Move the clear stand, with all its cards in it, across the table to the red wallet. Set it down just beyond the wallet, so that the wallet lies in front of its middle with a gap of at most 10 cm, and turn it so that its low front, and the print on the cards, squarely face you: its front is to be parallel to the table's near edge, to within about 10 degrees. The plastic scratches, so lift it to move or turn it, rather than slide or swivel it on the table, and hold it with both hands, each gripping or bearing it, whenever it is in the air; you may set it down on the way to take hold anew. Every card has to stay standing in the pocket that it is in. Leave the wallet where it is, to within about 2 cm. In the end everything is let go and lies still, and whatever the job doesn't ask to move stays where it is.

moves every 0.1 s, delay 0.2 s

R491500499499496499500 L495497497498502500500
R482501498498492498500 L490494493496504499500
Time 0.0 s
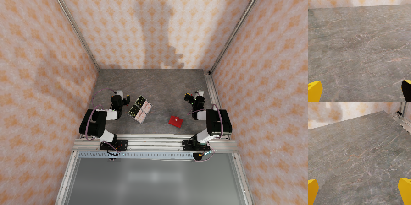C561 R580718389510537593597516484093 L427721386491544589600505508093

R470502495496486496491 L488486487493507498500
R457501493495480494491 L489478482493510497500
R464498494496483495495 L497483485493510497500
R462495494497482494490 L506483484492512497492
R460496494496480494490 L512482481491513496492
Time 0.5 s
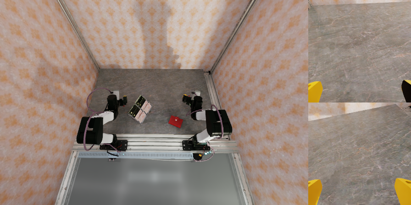C561 R571720387498542591599512496085 L421716381495549587600503504093

R465494496498483495495 L510482484494510497495
R463491497498481495490 L514476481495510497495
R459489498499480494490 L518478477493511497495
R464486501500482496495 L516480481494509497500
R462487499500481496491 L520478477495510497500
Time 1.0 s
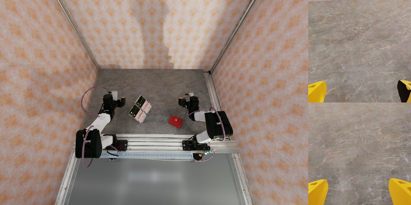C561 R558723384484550585599507515066 L425711374506556582600499494081

R461489497499480495491 L523480472493510497500
R464488497500482496495 L521483474494509498500
R461488496500481496494 L523481472495509498494
R460489495499480495494 L523483468494510498494
R464489496499482496500 L521486471494508498500
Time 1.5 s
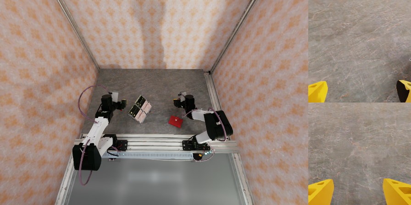C561 R546723382469555578594503535054 L431704365514560579599496485078

R461490495498481496500 L520486467494508498500
R459495492497480495500 L521489463493509499500
R464497492497482496500 L516491468494507499500
R462499490496480495500 L514494466494507499500
R460501489495479494500 L513499462493507499500
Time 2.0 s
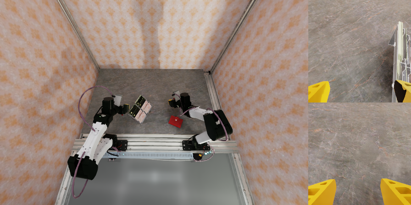C561 R531721380456558568584500554052 L439701353524565572596495472076

R465499491496482496500 L511498468494505499500
R462499489496480496500 L509504467493506500500
R460500487495479495500 L508510465492506500500
R465500489496482496500 L506510471493505501500
R466499488497482496500 L504516472492505501500
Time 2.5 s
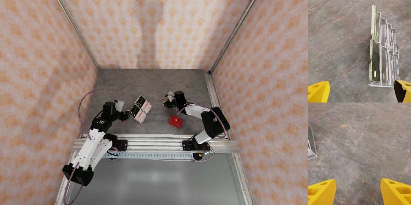C561 R519722377447565555571499570052 L445702341532569564592493461076

R472501487496484496500 L501521475491504501500
R470500488496484497500 L501525475490504501500
R472499490497485498500 L502521477492504501500
R481499492498489498500 L503513483495503500500
R485499493498490499500 L502512486495502500500
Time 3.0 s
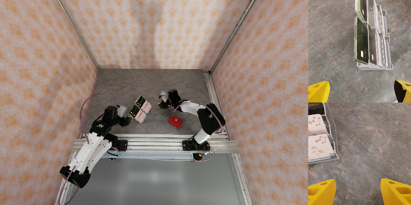C561 R508722373441569542558499582052 L447707333536574557589492454076

R486498493498491499500 L500511489495501499500
R484497494498491499500 L500512489495501500500
R484497494498491499500 L501511489496501499500
R484497494499492500500 L502510489496502499500
R486498494498492500500 L501510489496502499500
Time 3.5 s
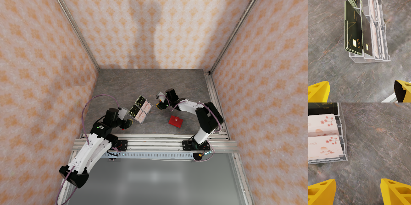C561 R505723372440571537552499585052 L447711330537576553587492452076

R486498494498492500500 L502510489496502499500
R487497496499493500500 L502507490496502498500
R489496496499495500500 L502505491497502498500
R491497496499495500500 L501503493497501498500
R493497497499496501500 L502503493498501498500
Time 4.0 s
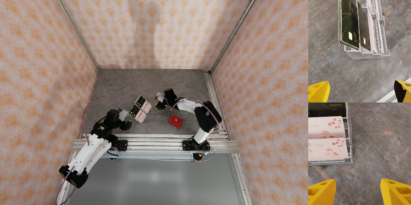C561 R502723371439572534548500587052 L448713328538578551586491450076

R493496498499496501500 L502503494
R493496498499496501500 L501503494
R494497499500497501500 L501502495
R496498498 L501501496
R498500498 L501501498
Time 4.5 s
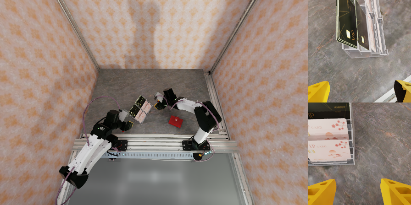C561 R501722371438572532547500589052 L448714327539578550586490449076

hold
hold
hold
hold
hold
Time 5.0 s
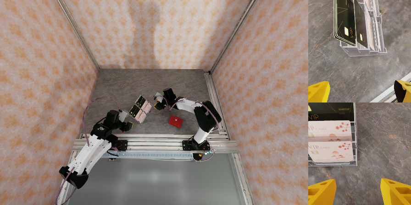C561 R501722370438572531545501589052 L448714327539578549586488450076

R493503500 L502506502
R486505500500499501500 L504513504
R480510502 L507518510501501500500
R478512506 L510517518503501499500
R480514510502502503500 L512513526505500499500
R483513513503503503500 L513509529506500498500
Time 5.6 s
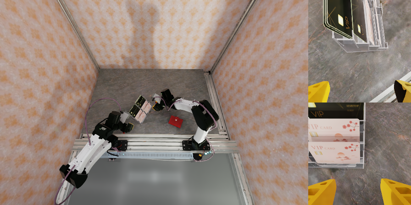C561 R496727368437573527541502591052 L449721326539580545585487450076

R489507514503504503500 L512501526507500498500
R491504515504505503500 L512497526508500497500
R492502514504505503500 L511496525507500497500
R493504514504505503500 L510499523506500498500
R495505513503505502500 L508499520505500498500
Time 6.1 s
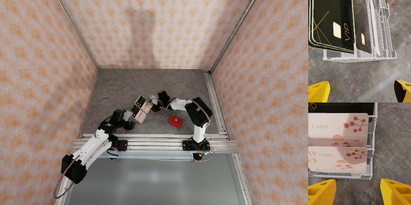C561 R491733369437573525540503591052 L452726332539580545585487449076

R497502512504505502500 L507497516506500498500
R496500512504504502500 L506497515506500498500
R496501512504504502500 L507498514505500499500
R496503511503504501500 L506500515504500499500
R496505511503504501500 L506500515503500499500
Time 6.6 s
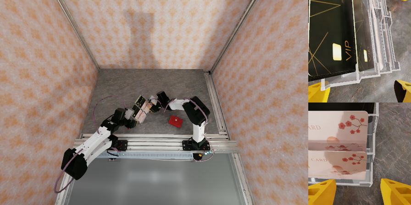C561 R490736371436572526540503591052 L454727336540579546585487449076

R496501510503504501500 L504498513504499499500
R497498510503505501500 L504496511504500499500
R499497509503505501500 L503495509505500499500
R500498509503505501500 L502495508504500499500
R501498509503505501500 L502496508504500499500
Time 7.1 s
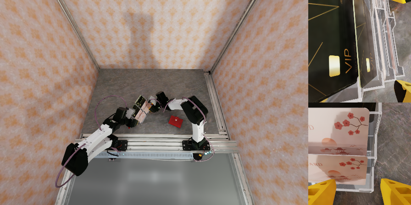C561 R489737371436572525540503592052 L455729337539580545585487449076

R501498509503505501500 L502496507503500499500
R501499507502504500500 L502497506
R502500505501503500500 L501498504
R502501502 L501498502
R501501501
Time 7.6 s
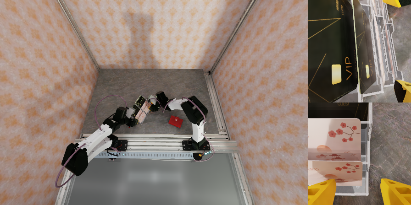C561 R488736373436571529543502590052 L455728339541578548585487449076

R501502500
R501502499
R501502499
hold
hold
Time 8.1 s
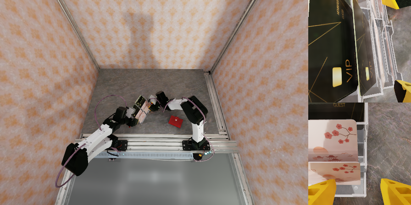C561 R488736373436571530544502590052 L456728339541578548585488448076

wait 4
R501501499500500499463 L500500500500500501471
R501501499500500499463 L500500500500500500471
R501501499500500500482 L500500500500500500485
hold
hold
hold
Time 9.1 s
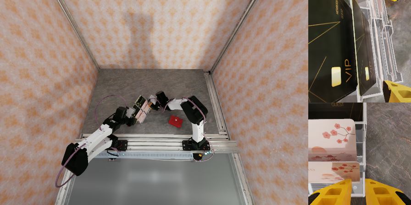C561 R488737373436571530544501590015 L456728339541578548585488448049

R501501499500500500485 L500500501500499501482
R501501499500500500485 L499500500500499501482
R501500499500500500487 L499500501500499501483
R501501499500499500487 L498500501500499500483
R501500499500499500487 L498500501500499500484
R500500499
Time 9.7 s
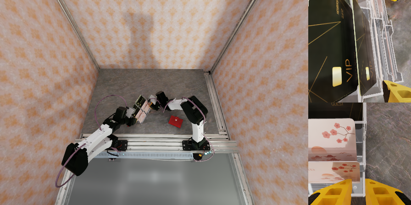C561 R488737373436571531544501590014 L456728339541578548585488448047

R500501498
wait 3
R501496499 L500495500
R500491498 L500490500
R500483498 L500483500
R500476498 L500478500
R507470499500502499490 L503474503501502501490
R513465501501504499490 L507471506502504500490
R526468501502509499490 L515475513504509500490
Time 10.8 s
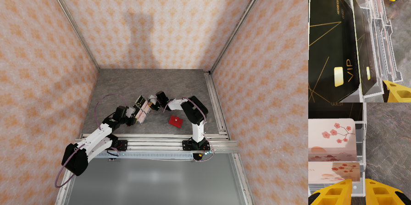C561 R489735372436571529544504589014 L456725338541580545584486448046

R537473499502513499490 L523480518504513500490
R534482498501512499490 L522485516504512500490
R535483499502513499490 L523487519505513499490
R536480500504514500490 L524487521506514500490
R542478500504516500490 L528485524507516500490
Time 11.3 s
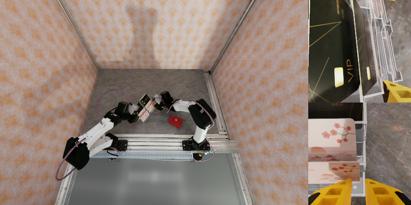C561 R500731371441573535556504583014 L463720341547580537577483438046

R544478503506517500490 L531485529508517500490
R544480503506518500490 L531487530508518500490
R541484502505517500490 L530490528507517500490
R542485501506517500490 L532490529508517500490
R542485501506518499490 L534490529508518499490
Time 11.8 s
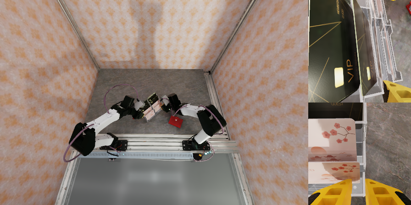C561 R517729368452574547573505568014 L475719348555580524560482422046

R540485502506517499490 L532490528508517499490
R540485501505517499490 L534490529507517499490
R541487499505518499490 L536491529506518499490
R538489498504517499490 L535492526505517499490
R538490496503517499490 L535493525504517499490
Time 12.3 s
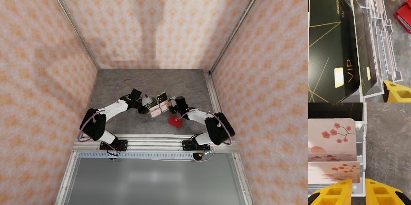C561 R534728367464572559587503549014 L488718357560579513541484410046

R538491496502518499490 L535493524504517499490
R537491495502517499490 L535494523503517499490
R536494494501517499490 L537496523503517499490
R536497493501518499490 L537499522502517499490
R535499493500517499490 L537501521502517499490
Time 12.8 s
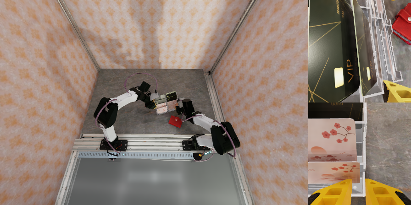C561 R549727365479571567596501528014 L502717366561579500519486403046

R535501493500517499490 L538503520501517499490
R534502493500517499490 L539504521501516499490
R525501494501513499490 L529502515502512499490
R518502495501510499490 L521504511502509498490
R513502497501507499490 L516504509502507499490
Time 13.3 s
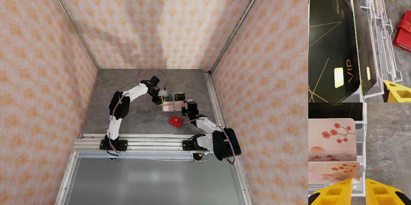C561 R563729362495572570600501506014 L517720374560579486497485401046

R510504500502505499490 L513506510502505498490
R506508501502503499490 L510510508502503498490
R502510502 L504513505502501498490
R501510503 L503513505502501497490
R501508503 L502513504502500497490
